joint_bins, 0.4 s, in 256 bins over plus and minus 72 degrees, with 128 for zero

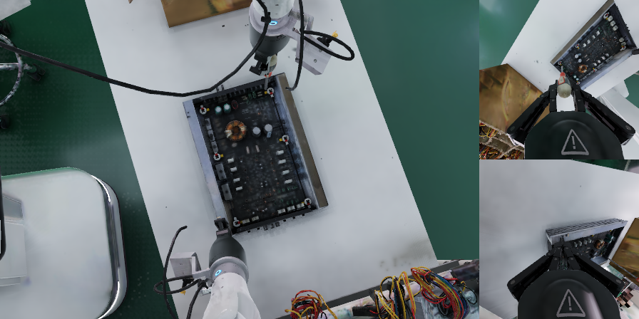R joints 84 -66 -82 64 -99 -52 -65, 349 -25 65, 0 41 -91, -15 90 41, 0. L joints -121 67 97 -43 85 81 -74, 475 275 246, 2 0 -100, -55 -83 -1, 28. Camera 371 -97 1354, 2 17 -99, 99 -12 0

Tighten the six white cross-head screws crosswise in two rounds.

128 128 128 128 128 128 128 0 128 128 129 129 128 127 123 0
